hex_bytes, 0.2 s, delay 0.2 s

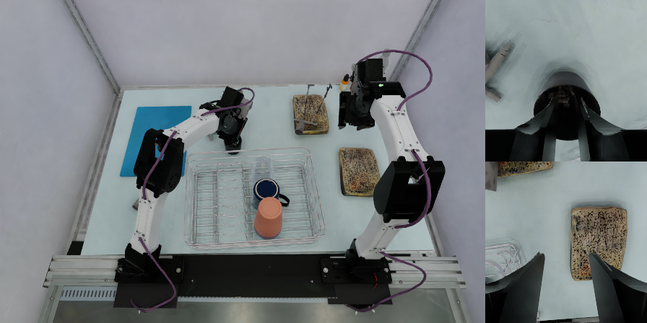R 316 766 582, 5 88 48, 100 0 -9, 49. L -57 907 630, 23 88 42, 88 0 -48, 18. Camera 952, -2 86 51, 100 3 0

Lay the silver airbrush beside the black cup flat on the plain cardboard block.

8008008008008008006CA87380071D800800800CC7
